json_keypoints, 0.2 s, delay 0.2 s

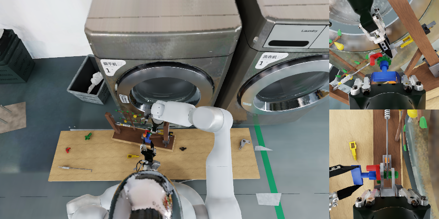R 514 43 317, 1 19 -98, 97 -23 -3, 30. L 448 80 317, 92 10 -39, -17 -79 -60, 52. Camera 41 -41 1491, 47 1 -88, -3 -100 -2
{"right": {"points": [512.2, 19.3, 434.5, 489.6, 48.3, 317.5, 538.2, 37.0, 316.0]}, "left": {"points": [338.1, 68.1, 363.1, 442.1, 52.1, 295.1, 453.9, 108.5, 337.9]}}

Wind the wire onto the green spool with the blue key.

{"right": {"points": [513.5, 19.4, 434.8, 505.8, 44.9, 317.3, 525.3, 40.3, 316.8]}, "left": {"points": [340.2, 70.3, 361.7, 448.4, 71.6, 307.4, 453.4, 95.2, 326.9]}}
